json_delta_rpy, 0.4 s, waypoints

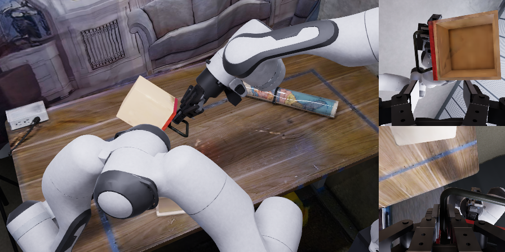R 448 243 344, 6 71 -70, -92 31 24, 8. L 413 436 297, 0 -86 51, 49 45 75, 50. Camera -324 591 1178, 62 -31 -72, -44 -90 0

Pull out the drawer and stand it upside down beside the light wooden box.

{"right": {"position": {"x": -46.8, "y": 121.2, "z": -82.8}, "rotation": {"roll": -27.7, "pitch": 0.5, "yaw": -0.4}, "grip": 0.00}, "left": {"position": {"x": -65.6, "y": 155.5, "z": -35.7}, "rotation": {"roll": 22.7, "pitch": -9.7, "yaw": 0.4}}}
